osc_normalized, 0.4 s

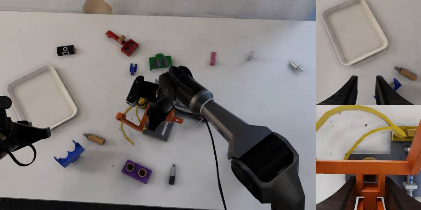R 339 28 98, 7 24 -97, 96 -28 0, 30. L 220 330 243, 56 11 -82, 16 -99 -3, 21. Camera -1 -14 873, 43 4 -90, 6 -100 -2

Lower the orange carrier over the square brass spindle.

[-0.001, 0.001, -0.021, -0.017, 0.004, 0.003, 1.00, -0.002, 0.002, 0.000, 0.001, -0.001, 0.001, 0.59]
